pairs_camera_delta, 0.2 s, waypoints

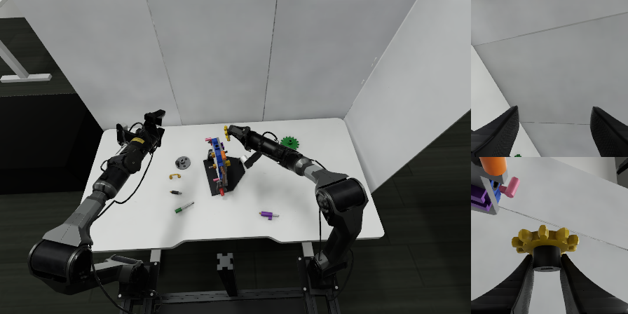R -8 -91 893, -83 -44 36, -24 -30 -92, 23. L -247 -115 839, 22 -62 75, 23 -71 -66, 66. Camera 970, -2 -56 -83

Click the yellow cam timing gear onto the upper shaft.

R: position x=+19 y=+28 z=+56 rotation rx=-18.2 ry=-5.7 rz=+0.0 grip=-23 | L: position x=-57 y=-2 z=-8 rotation rx=+10.1 ry=-18.7 rz=+6.9 grip=+1
